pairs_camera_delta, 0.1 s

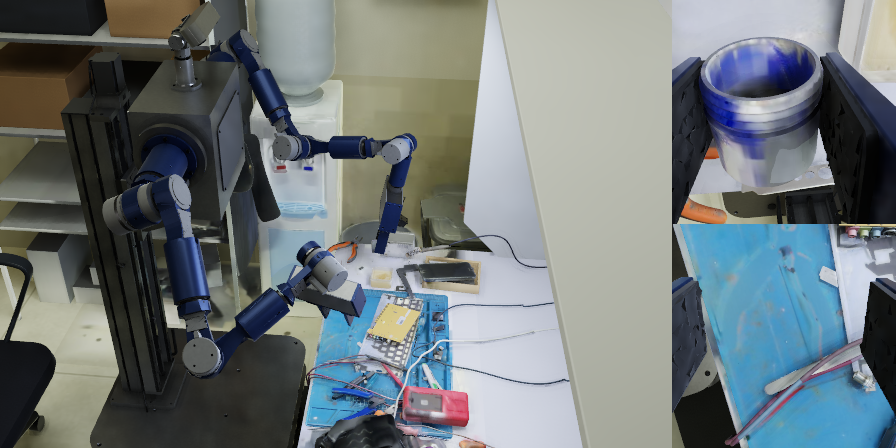R 6 208 1760, 19 49 85, 91 24 -34, 52. L 119 56 2076, -19 84 51, -7 50 -86, 34. Camera 1288, 0 -83 -56

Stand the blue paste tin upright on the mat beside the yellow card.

R: position x=+0 y=+0 z=+0 grip=+1 | L: position x=-1 y=-3 z=-3 rotation rx=-1.4 ry=+21.1 rz=+9.1 grip=-34
